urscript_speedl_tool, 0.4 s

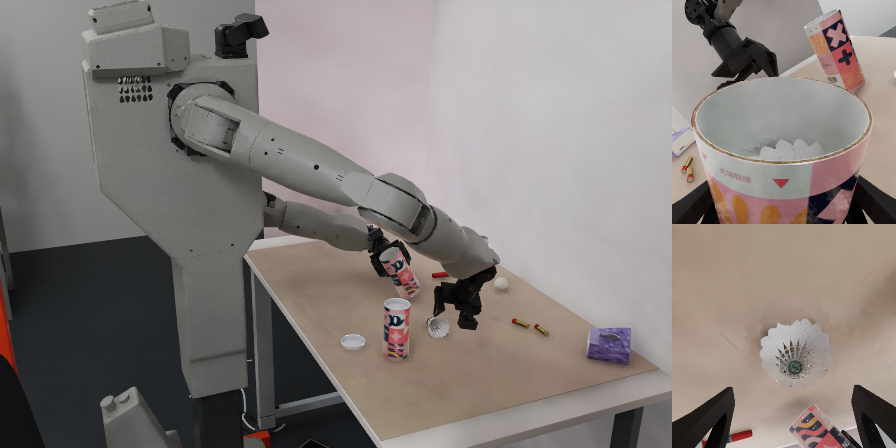R 301 860 1652, -27 87 42, -96 -22 -16, 73. L 183 831 1890, 25 5 -97, -85 48 -19, 67. Camera 941, 0 34 94, 100 0 0

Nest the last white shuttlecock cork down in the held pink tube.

speedl(in_tool([-0.001, 0.002, 0.081, -0.04, 0.03, -0.03]), a=5) # right
rq_move(46) # right
speedl(in_tool([0.000, 0.000, 0.000, 0.00, 0.00, 0.00]), a=5) # left
rq_move(83) # left
